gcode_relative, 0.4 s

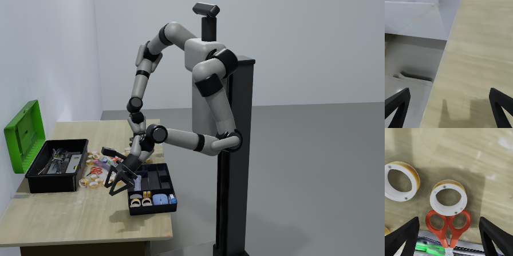R 274 -209 19, 0 0 -100, -9 100 0, 66. L 512 271 148, 74 11 -67, -2 -98 -18, 89. Base. Camera 750 1573 836, -36 -87 -34, -92 38 0

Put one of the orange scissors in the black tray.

T1 G91 G1 X0.7 Y1.0 Z-5.6 A0.0 B0.0 C0.0 S67.1
